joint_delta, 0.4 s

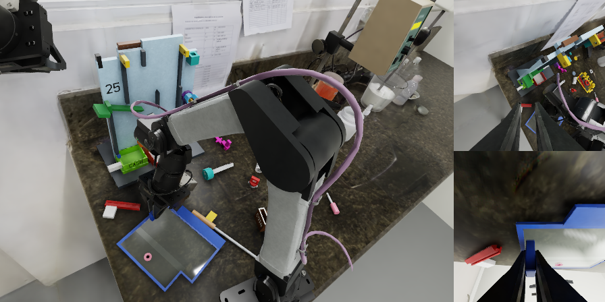R joints 23 107 60 -46 -19 84, 250 -64 28, -18 29 -94, -88 -47 2, 10. L joints -19 98 113 -68 15 -9, 384 57 341, 46 -43 -78, -32 -90 30, 17. Camera -34 6 597, 54 -41 -74, -41 -89 20

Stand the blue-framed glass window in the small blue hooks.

R555352494443609500490 L500500500500500500499
